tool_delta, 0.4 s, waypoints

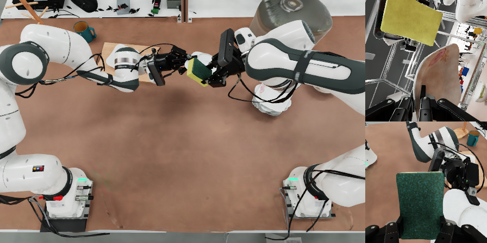R 74 689 447, -69 72 11, 16 0 99, 54. L 40 740 560, 92 -36 -15, 29 89 -36, 10. Camera 1032, -1 93 36, 100 1 0

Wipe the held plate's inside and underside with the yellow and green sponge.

R506504501500501500460 L500501499502501498490
